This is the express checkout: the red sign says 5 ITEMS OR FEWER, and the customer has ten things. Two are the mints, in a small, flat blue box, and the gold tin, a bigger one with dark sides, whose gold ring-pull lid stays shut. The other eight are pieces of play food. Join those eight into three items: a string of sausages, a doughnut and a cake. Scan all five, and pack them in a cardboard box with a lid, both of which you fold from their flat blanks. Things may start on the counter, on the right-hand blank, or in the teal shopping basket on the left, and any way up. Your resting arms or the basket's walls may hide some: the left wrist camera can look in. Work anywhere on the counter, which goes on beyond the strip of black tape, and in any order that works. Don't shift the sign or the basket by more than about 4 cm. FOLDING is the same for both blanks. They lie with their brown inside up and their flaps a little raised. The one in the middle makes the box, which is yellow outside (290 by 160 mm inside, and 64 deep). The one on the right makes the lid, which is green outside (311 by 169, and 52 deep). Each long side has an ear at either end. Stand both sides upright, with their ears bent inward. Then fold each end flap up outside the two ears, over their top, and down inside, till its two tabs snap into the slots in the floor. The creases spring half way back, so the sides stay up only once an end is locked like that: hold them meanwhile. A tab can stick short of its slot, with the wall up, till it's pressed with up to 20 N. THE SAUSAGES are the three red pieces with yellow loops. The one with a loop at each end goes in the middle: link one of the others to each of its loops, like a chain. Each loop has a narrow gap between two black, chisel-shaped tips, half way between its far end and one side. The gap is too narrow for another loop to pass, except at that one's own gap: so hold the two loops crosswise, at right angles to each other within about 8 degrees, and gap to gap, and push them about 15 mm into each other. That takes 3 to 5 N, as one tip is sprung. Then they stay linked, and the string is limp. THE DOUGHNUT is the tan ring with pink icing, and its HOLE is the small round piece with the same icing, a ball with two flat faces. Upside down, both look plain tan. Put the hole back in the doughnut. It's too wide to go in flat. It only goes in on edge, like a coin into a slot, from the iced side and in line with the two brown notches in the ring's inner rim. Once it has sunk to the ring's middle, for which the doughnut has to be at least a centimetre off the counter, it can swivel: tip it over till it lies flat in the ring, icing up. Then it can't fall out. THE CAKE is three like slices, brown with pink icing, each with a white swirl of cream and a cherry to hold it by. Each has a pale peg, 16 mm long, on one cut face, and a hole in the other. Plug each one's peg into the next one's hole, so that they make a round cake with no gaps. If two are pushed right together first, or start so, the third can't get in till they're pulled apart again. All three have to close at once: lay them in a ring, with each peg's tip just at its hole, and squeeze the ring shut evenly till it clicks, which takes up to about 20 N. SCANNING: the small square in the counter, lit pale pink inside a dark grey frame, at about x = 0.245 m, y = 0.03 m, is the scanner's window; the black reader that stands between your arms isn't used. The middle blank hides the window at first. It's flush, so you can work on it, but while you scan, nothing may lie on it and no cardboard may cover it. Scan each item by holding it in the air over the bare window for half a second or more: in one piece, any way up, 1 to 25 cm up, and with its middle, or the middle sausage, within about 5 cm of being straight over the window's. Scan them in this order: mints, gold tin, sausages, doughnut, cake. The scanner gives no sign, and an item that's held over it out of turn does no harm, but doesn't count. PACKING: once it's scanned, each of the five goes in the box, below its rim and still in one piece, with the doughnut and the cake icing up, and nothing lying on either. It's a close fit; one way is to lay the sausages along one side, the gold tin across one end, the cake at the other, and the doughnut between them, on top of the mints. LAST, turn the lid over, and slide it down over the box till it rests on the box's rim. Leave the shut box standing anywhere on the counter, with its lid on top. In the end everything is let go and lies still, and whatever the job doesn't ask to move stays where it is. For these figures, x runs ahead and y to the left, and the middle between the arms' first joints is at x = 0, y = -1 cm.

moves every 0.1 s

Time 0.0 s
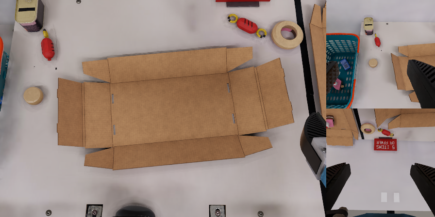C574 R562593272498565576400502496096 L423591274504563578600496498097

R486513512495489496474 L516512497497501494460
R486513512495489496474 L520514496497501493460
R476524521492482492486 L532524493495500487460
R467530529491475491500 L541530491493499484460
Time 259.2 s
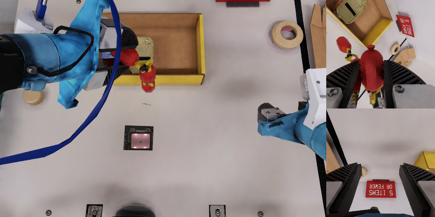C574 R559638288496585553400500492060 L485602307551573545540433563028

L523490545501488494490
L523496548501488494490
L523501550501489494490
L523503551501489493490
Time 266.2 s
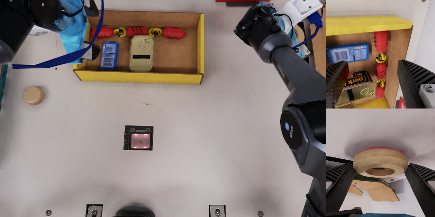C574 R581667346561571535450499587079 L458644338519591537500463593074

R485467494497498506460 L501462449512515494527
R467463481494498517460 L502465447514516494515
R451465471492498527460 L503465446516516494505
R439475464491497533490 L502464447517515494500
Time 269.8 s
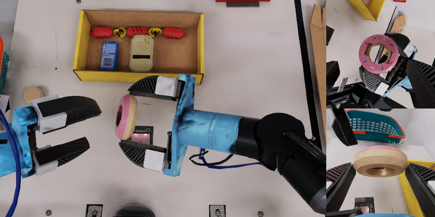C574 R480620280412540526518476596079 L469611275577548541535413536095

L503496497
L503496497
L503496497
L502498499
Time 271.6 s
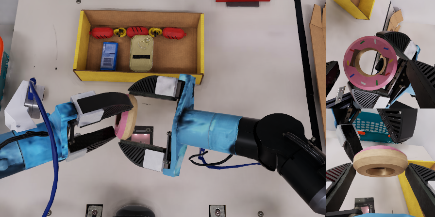C574 R480620280412540526518476595079 L481615280579545541537411525095

L512512507
L507509505
L503507503
L500505501
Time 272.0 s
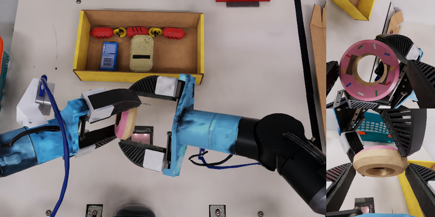C574 R480620280412540526518476595079 L484616281579545542537411525095

L500504500
L500504499
L499504499
L499504499499500500460
L499504499499500500460
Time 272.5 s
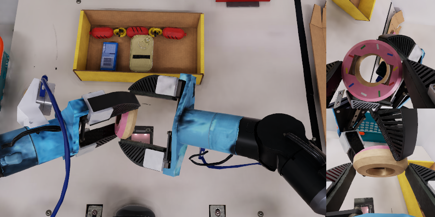C574 R480620280412539527519476595079 L484617281579545542538411526081

L500503499500500500460
L500502500500499500460
L500502500500499500460
L500502499500499500460
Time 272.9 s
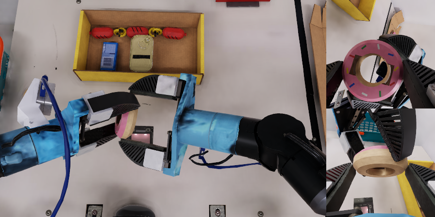C574 R480620280412539527519476595079 L484617281579545542538411525080

R499501499499499500518
R499501499499499500518
R499500499499499500514
hold
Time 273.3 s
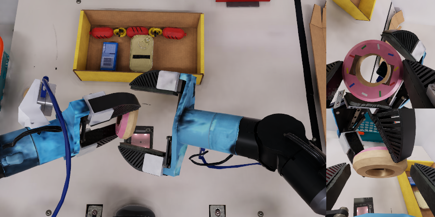C574 R480620280412540527519476595095 L484617281579545542537411526080

hold
hold
hold
R509496497
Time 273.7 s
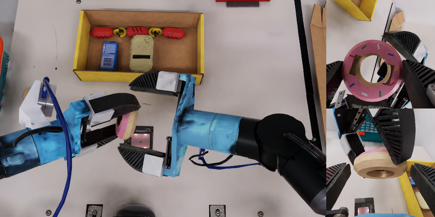C574 R480620279412540526518477596095 L484618281579546542538411526080

R519492495 L499498500
R527488493 L499498500
R531487491
R532489489
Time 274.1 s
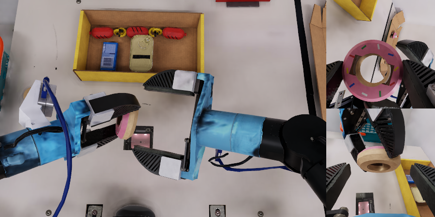C574 R488615278412539526518476595095 L484618281579545542538411526080

R531491489 L500498500
R531491489
R531491488
R521495491
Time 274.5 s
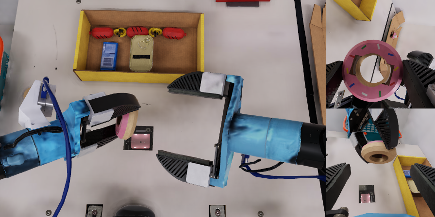C574 R498611275411539526517476596095 L484618281579545542537411526080

R510499494
R504501497
R502501499
R502501500
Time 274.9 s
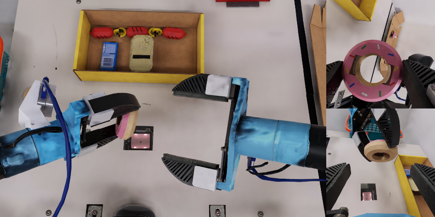C574 R499611274411539525517477596095 L484618281579545542537411526080

R502501500
R502501500
R502501500
R502501500
R502501499
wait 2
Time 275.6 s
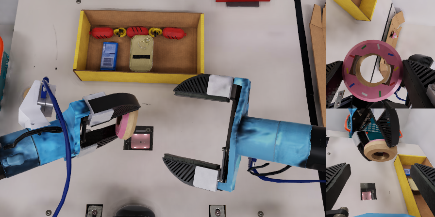C574 R499611274412539526517476596095 L484618281579545542537411526080

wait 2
R511506503508498490500
R523512506517495481500
R531514509523491475500
R534513511527488473500
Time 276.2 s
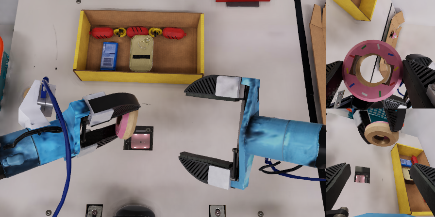C574 R507615275419551528506460591095 L484618281579545542537411526080

R534512511526487472500 L500510501506507508490
R535512511526486471500 L501520501513514517490
R535512511525485471500 L502528502518520523490
R535512512525484471500 L503535501519523525490
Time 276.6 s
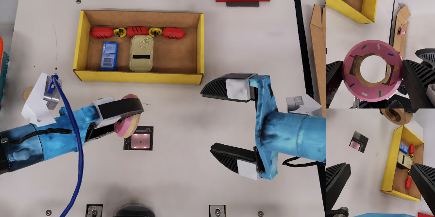C574 R518621277433567531476441577095 L484622282576552539554416507080

R535511512524483471500 L504536500519525525490
R536510513523483470500 L504536500519526524490
R536510515523482470500 L504535500519527524490
R537509517523482470500 L503535500519527523490
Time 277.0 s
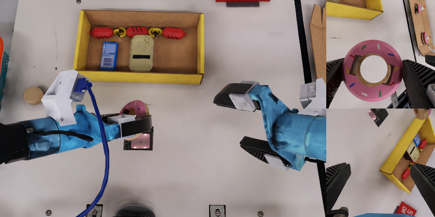C574 R529628278449579534443439555095 L486632282571564530570434473080

R537508519522481469500 L503535500518528522490
R537507519521481469500 L502534501518528522490
R536508518520481469500 L502534502518529521490
R535508518519480469500 L502533502517530521490
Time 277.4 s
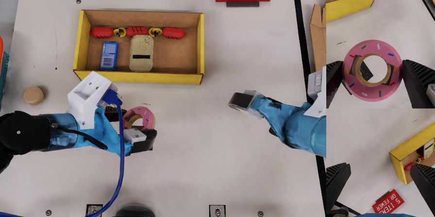C574 R542632282468586541416454530095 L487642281564574522568459439080

R535509517518479468500 L501534503517530520490
R535510516517479467500 L501533503516531520490
R535509516515479467500 L501533502516531519490
R535508517514478467500 L501533502515532519490
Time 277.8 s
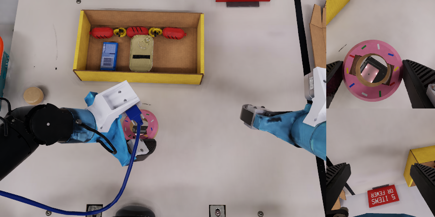C574 R554638285487587547401484504095 L487651281554583515548485413080

R523503515511485477500 L500538502512526515490
R511498512508491487500 L500543502509521512490
R503494509506496495500 L499536502505512507490
R499494508505497498500 L498529499502506504490
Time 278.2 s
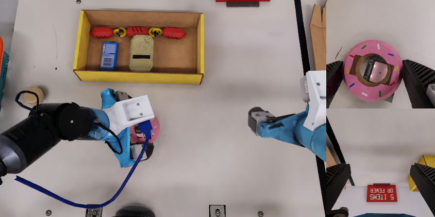C574 R559639286495586550400498494095 L487662282548587513528499404080

R498494508504498499500 L498522497
R498495507504498499500 L499520497
R498495507504498499500 L498516497
R499495508504498499500 L498513496
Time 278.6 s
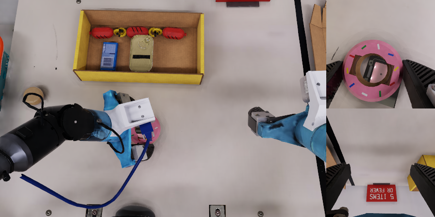C574 R559639286495586550400498494095 L487665282548587513527500404080

R499495507504498499500 L497511496
R499495507504498499500 L497510496
R498495507504498499500 L497510495498500502517
R498495507504498499500 L497510495498500502517
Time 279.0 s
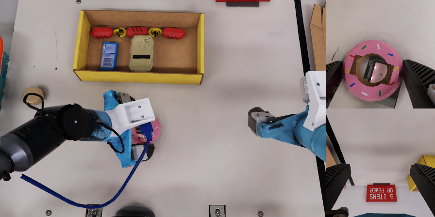C574 R559639286495586550400498494095 L488665282548587514527500404087

R498495507504498499500 L497510495498500502514
R498495508504498499500 L497510495
R499494508504498499500 L497510495
R499495506503499499500 L497510495
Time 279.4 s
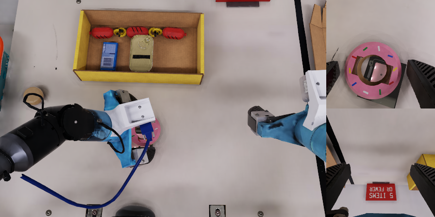C574 R558639287495586551400498493095 L488665282548587514527500404095

R499496505 L497510495
R499496505 L497509496
R499496505 L498507497
R499496505 L498504498
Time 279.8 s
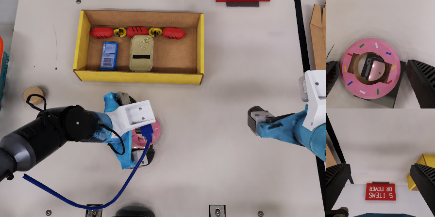C574 R558639287495586551400499492095 L487667281547587512527499404095

R500496505 L499502499
R500497505
R499497504
R499497504
R499497504
R500497504
R499497504
R499497504
R499497504
R500497504
R500497504
R499497504 L498479500
R499497504 L496457501
R499497504 L484456506498489502500
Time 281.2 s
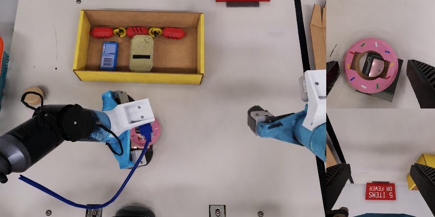C574 R558639287495585552400499492095 L486662281546588512528498404095

R500497504 L473464510496478505500
R499497504 L461480515495469508475
R499497504 L455488518495466508475
R499497504 L453490519496464508486
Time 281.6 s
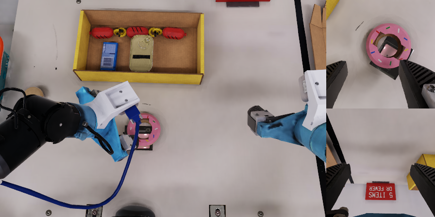C574 R558639287495585552400499492095 L475657284532593518556497417072

R500497504 L453490520498464507500
R500497504 L453489520501463506500
R499497504 L452489520503463505500
R499497504 L451490520504463504500
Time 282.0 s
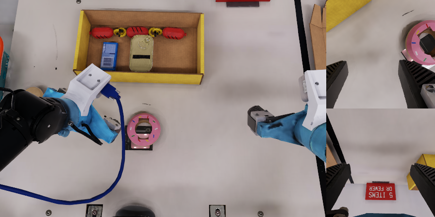C574 R558639287495585552400499492095 L461655291516595528584502446071

R499497504 L450492518505463504500
R499497504 L449493517506463503500
R499497504 L448492517508463503500
R500497504 L448492517510464502500
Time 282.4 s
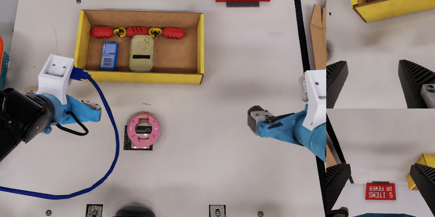C574 R558639287495585552400499492095 L446655297498593536598508484071

R500497504 L448491518512464501500
R500497504 L449490519514465500500
R499497504 L450489520516465499500
R499497504 L450490520518466497500
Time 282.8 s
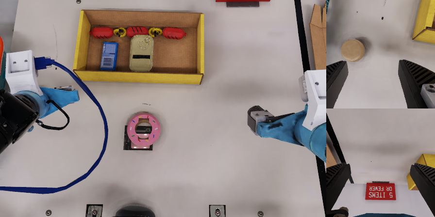C574 R558639287495585552400499492095 L430654302481588543597509524071

R499497504 L450490520520467497500
R499497504 L463506516516477497500
R499497504 L476520512511486498500
R499497503 L488518507506494499500
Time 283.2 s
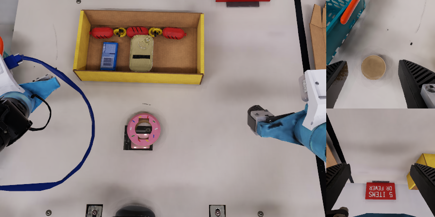C574 R558638287495585552400499492095 L419658306471582550588501548071

R500497503 L494510504503497500500
R500497503 L496500504
R500497503 L497497503
R499498503 L497498503
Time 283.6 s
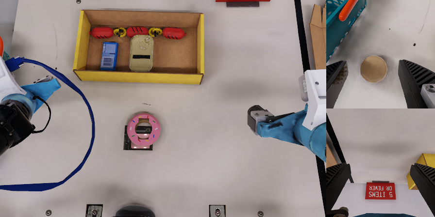C574 R558638287495585552400499492095 L419659307471581551587500549071

R499498503 L497498503
R500497503 L497498502
R500498503 L497497502
R500498503 L497497503
R499498503 L497497503
R499497503 L497497502
R499498503 L497497502
R500498503 L497497502
R500497503 L496507503
R500498503 L496516503
R499498503 L498521502
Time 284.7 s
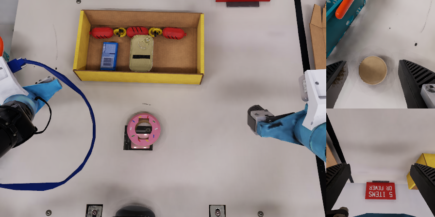C574 R558638287495585552400499492095 L418663307471581551587501549071

R499497503 L498521501
R499498503 L498512501
R500498503 L498505501
R500498503 L497501501
